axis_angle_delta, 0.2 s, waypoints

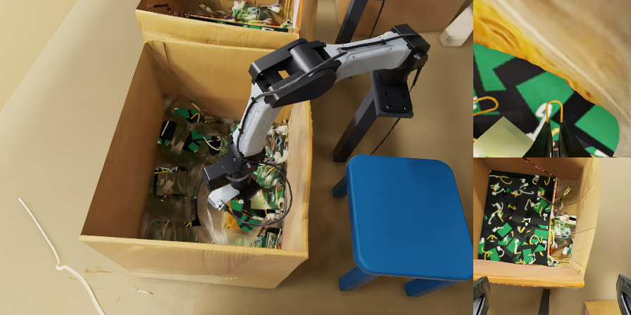R 275 -252 729, 46 2 -89, 0 -100 -2, 98. L 350 434 134, 0 10 -99, 75 -66 -6, 8. Camera 335 753 1014, 3 -45 -89, -100 -8 0

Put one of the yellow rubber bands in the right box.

right position: 0.0 0.0 0.0
left position: -0.2 -0.2 -0.1; rotation: -0.99 0.15 0.01 0.5; gripper: 0.0
